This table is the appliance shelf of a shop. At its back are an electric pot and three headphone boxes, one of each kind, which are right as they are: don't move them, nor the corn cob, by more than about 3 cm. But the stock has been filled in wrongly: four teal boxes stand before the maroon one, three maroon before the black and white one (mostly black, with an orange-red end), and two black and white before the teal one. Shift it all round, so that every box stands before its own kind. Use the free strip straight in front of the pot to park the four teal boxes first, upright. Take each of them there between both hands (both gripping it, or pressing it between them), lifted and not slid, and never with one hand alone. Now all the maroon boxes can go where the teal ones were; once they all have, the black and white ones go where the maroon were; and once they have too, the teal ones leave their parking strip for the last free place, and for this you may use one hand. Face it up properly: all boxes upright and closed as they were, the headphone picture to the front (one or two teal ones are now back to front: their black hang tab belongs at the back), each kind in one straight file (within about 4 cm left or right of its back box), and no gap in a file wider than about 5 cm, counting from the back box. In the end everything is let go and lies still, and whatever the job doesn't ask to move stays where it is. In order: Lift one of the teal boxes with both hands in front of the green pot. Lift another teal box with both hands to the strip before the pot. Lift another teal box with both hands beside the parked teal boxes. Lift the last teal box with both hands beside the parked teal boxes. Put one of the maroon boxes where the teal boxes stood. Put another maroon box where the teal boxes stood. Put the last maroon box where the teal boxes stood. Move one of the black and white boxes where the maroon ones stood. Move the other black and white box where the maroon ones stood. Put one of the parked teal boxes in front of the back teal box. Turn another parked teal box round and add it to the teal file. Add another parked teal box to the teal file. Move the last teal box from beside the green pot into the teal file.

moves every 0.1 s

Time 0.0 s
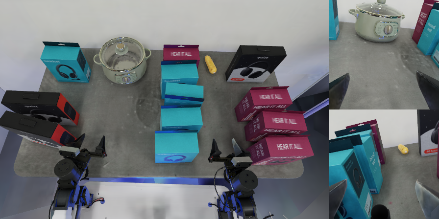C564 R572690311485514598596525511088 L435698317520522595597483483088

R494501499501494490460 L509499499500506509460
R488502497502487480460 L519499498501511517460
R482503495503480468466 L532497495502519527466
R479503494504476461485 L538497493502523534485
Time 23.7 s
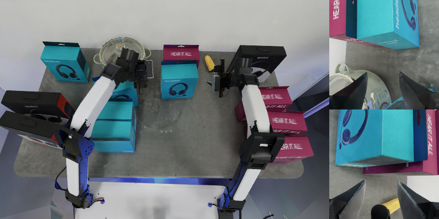C564 R560685385448566555495433574040 L491680383542576549507551414041

R495520534499496502500 L528536534504502497500
R486515522499496501500 L519529523503502498500
R482511513499496501500 L515521515502503499500
R487506504 L510509506
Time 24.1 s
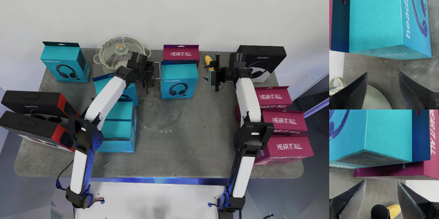C564 R557691396446565553492433574040 L499693392544574550506554416041

R494504500 L505503502
R499503499 L502500500
R499503499 L502500500
R499503499 L502502499
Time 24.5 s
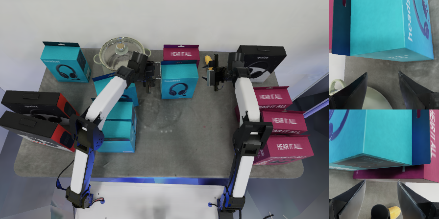C564 R556691396445565553492433574040 L500693393545573551505555416041

R499503498 L502503499
R499503498 L501502499
R499502499 L500502499
hold
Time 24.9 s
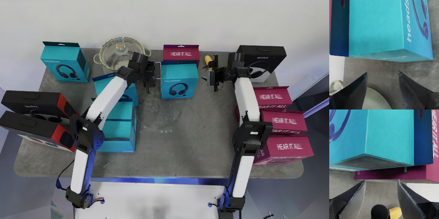C564 R556692396445565552492434575040 L501693393545573550505554416041

hold
hold
hold
R492499499500501500500 L508500501
R484499499 L516500502499501500500
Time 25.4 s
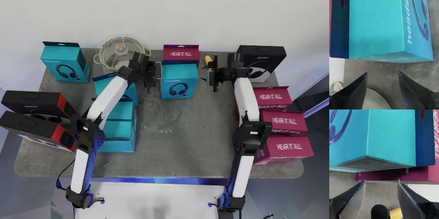C564 R556692396444565551492434575040 L501693393546573550505554416041

R480499498 L520501502
R481496498 L517502501499500500500
R481493496501498502500 L518498498500502497500
R473491492501493506500 L527495492500506494500
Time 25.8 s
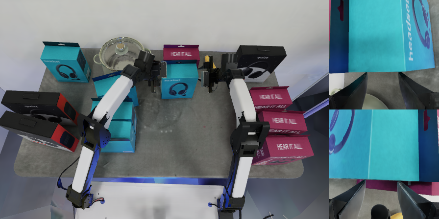C564 R551693395446566552493435576040 L506693395545574550504554416041

R468490488500491507500 L532494488499508493500
R463489485500489508500 L536493485499510492500
R464477486500489508500 L535482483500510491500
R465465487500489508500 L534471483500509491500
